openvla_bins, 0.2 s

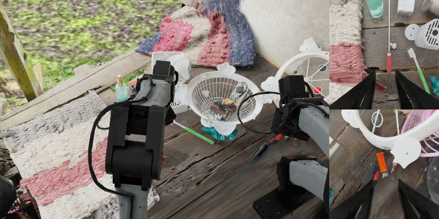R 367 56 1055, 26 22 94, 92 24 -31, 51. L -38 50 1057, -15 41 90, 86 -39 32, 42. Camera 896, -1 -66 -75

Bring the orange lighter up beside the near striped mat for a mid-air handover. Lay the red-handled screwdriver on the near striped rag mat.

128 128 128 128 128 128 133 130 128 132 128 129 127 107
